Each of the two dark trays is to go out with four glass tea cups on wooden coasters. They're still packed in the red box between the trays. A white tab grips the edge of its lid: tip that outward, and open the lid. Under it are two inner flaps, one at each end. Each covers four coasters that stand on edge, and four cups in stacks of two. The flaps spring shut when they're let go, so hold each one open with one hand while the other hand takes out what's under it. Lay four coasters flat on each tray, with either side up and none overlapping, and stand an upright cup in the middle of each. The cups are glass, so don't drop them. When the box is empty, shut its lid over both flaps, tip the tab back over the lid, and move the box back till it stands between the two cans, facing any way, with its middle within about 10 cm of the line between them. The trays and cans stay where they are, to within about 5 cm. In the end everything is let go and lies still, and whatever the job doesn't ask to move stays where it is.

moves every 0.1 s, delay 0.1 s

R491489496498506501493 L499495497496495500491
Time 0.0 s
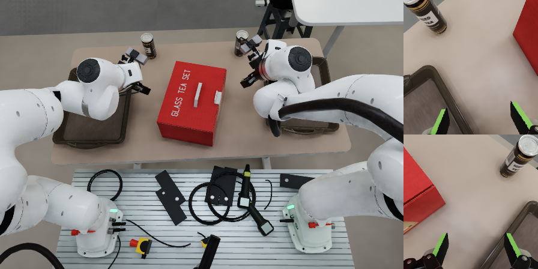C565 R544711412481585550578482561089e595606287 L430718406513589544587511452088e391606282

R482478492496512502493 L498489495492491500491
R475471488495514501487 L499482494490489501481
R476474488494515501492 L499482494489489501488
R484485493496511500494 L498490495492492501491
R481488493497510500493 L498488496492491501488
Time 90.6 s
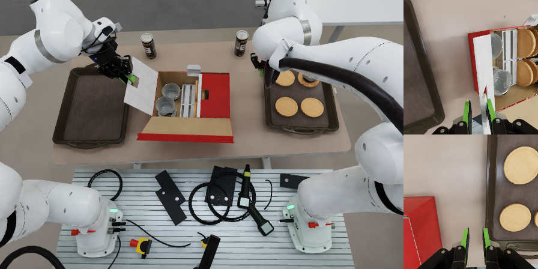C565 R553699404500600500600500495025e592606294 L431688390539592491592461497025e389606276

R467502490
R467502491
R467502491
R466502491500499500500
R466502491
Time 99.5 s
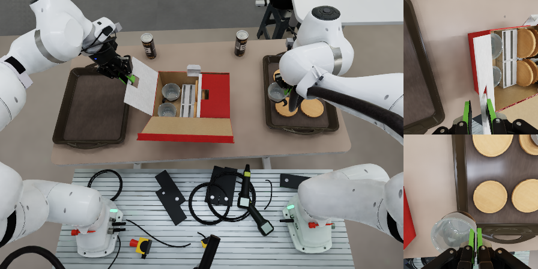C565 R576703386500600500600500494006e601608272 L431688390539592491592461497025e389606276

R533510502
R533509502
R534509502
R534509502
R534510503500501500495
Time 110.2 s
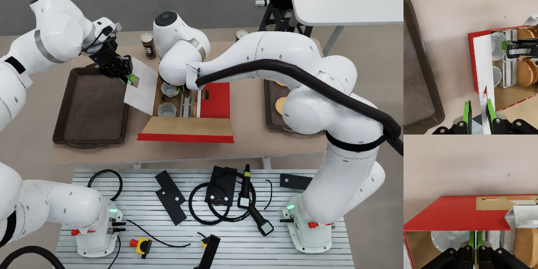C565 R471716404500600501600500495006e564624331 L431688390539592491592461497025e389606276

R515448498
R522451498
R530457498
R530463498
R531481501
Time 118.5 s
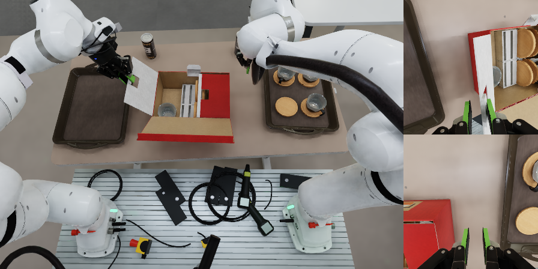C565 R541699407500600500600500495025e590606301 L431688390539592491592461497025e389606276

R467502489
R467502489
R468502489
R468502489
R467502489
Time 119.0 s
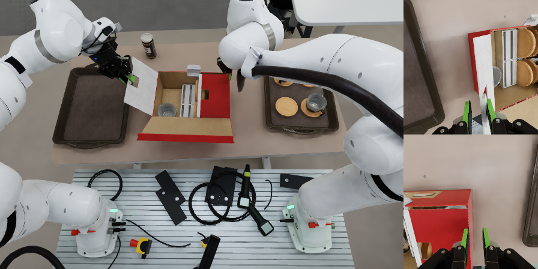C565 R524700401500600500600500495025e587607302 L431688390539592491592461497025e389606276

R467503489
R468502489
R468502490
R468501490
R468502489
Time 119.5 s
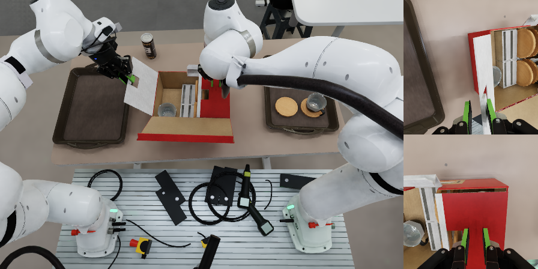C565 R506701394499600500600501495025e583608305 L431688390539592491592461497025e389606276

R468502489
R468502489
R467502489
R468502490
R468501490
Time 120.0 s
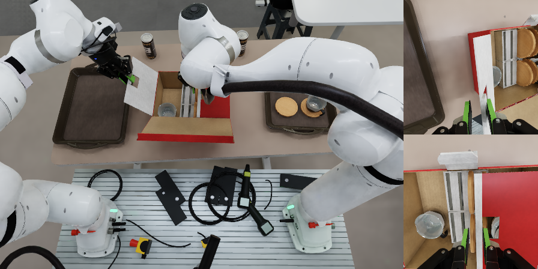C565 R489702387499600500600501495025e578610310 L431688390539592491592461497025e389606276

R468502489
R468501489
R468504489
R469505491
R482505495
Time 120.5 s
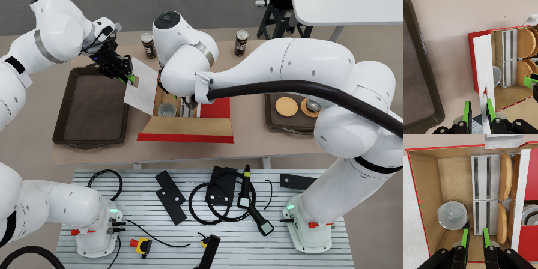C565 R473703381499600500600501495025e572613316 L431688390539592491592461497025e389606276

R492512498
R497517500
R494521499
R495515499
R499509500
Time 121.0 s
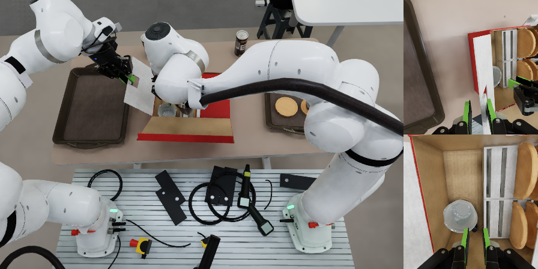C565 R468710379500600499600500494025e568616320 L431688390539592491592461497025e389606276

R501509500
R501511500
R500510501
R500508501
R500508501
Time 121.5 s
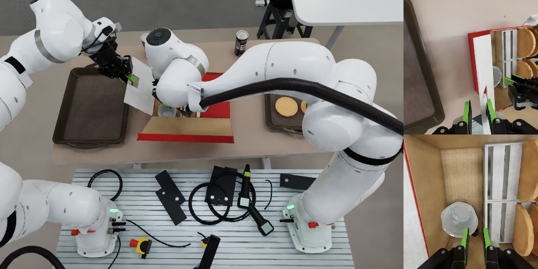C565 R468714379500600499600500494025e568617320 L431688390539592491592461497025e389606276

R500510500
R500507501
R500503501
hold
hold
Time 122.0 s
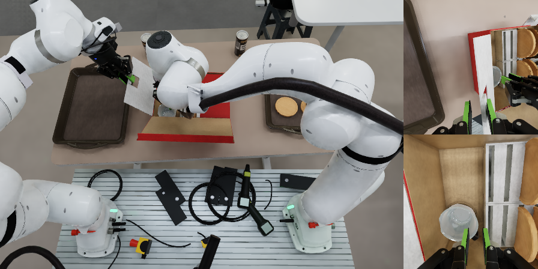C565 R467716379500600500600500494025e567617321 L431688390539592491592461497025e389606276

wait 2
R501510499
R501520499
R499525500500499501500
R499523501
R500511501500499500476
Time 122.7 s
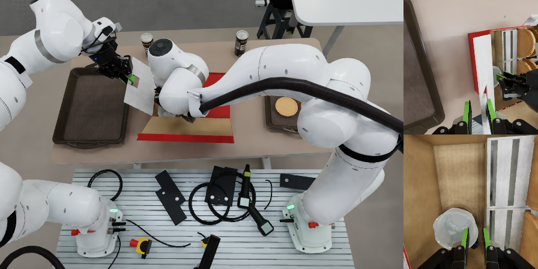C565 R468724379500600499600500495025e566618323 L431688390539592491592461497025e389606276

R500504500501500500476
R499499500501500500479
R500500500500500500489
R501483500500500500494
R501464500500500500495
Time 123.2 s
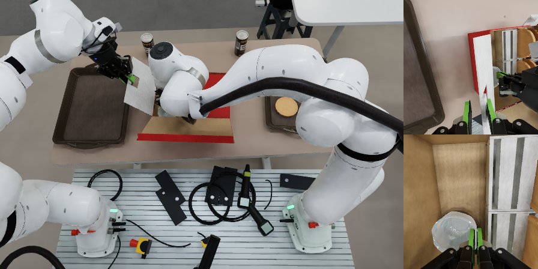C565 R467725379500600500600500495006e566618322 L431688390539592491592461497025e389606276

R504445499500500500495
R507442497
R518449498
R528453498
R534466498
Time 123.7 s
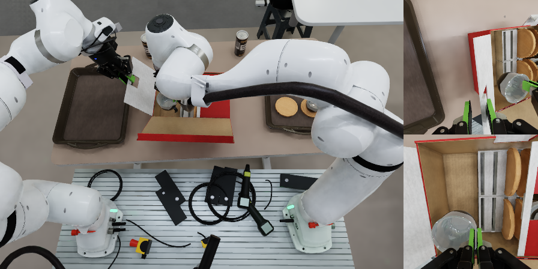C565 R472699379500600501600500495006e572613315 L431688390539592491592461497025e389606276

R532477497
R531494500
R533499502
R534501502
R534501501
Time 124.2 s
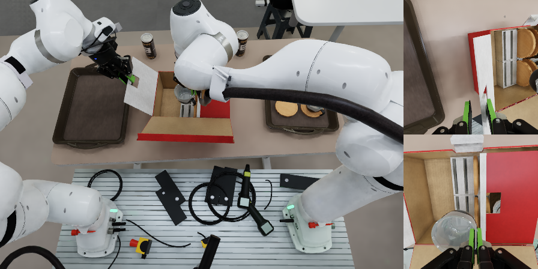C565 R490691380500600500600500495006e581608304 L431688390539592491592461497025e389606276

R534501501
R534500502
R533500502
R533500502
R533501502
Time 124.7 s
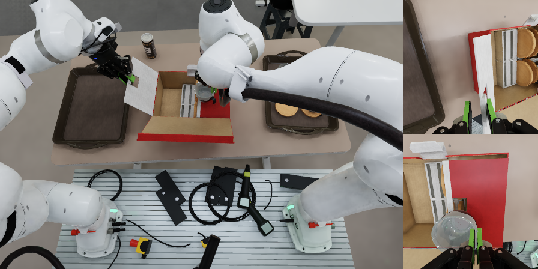C565 R507692382500600500600500495006e588606294 L431688390539592491592461497025e389606276

R533501502
R533501502
R534500502
R534500502
R533500502
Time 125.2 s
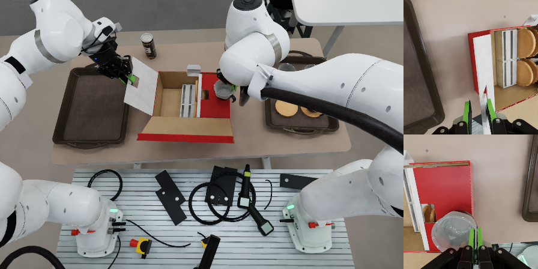C565 R525692383500600500600500495006e594606286 L431688390539592491592461497025e389606276

R533502502
R533503503
R533505503
R533507503
R532510502
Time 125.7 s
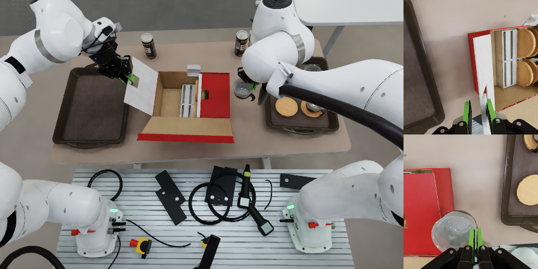C565 R542693385500600500600500495006e598606280 L431688390539592491592461497025e389606276

R532511503
R531512503
R531513503
R531514502
R531514502500501500495
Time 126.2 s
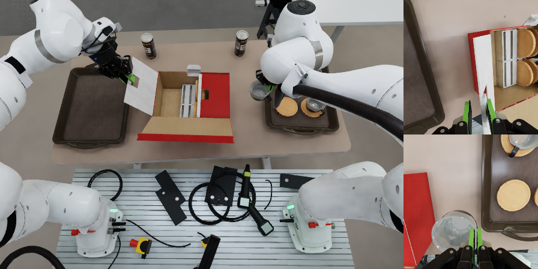C565 R559700387500600500600500495006e600607277 L431688390539592491592461497025e389606276

R532514503
R532513503
R531514503
R530513503
R531514503
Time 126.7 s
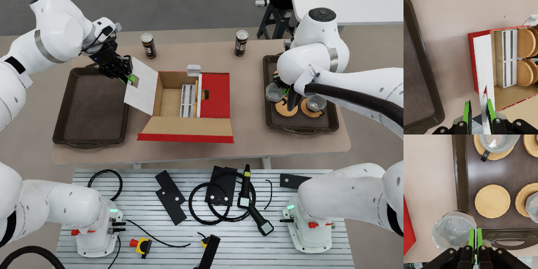C565 R575707388500600499600500494006e601607276 L431688390539592491592461497025e389606276

R530515503
R518510502
R513510503
R512511502
R516514502
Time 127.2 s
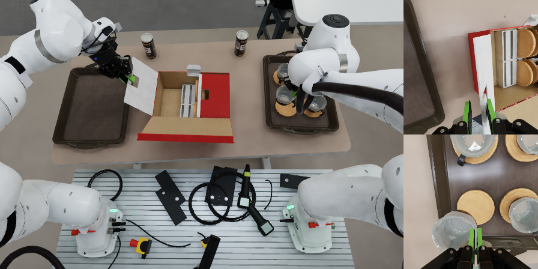C565 R586713389500600499600500494006e601607277 L431688390539592491592461497025e389606276

R511510502
R506506502
R506507502
R507508502
R506507502
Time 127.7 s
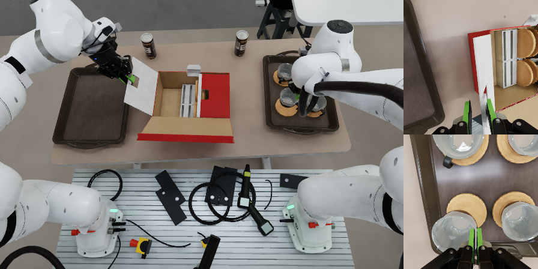C565 R590718390500600499600500494006e601606280 L431688390539592491592461497025e389606276

R504505501
R505506501
R505507501
R504504501
R501501501
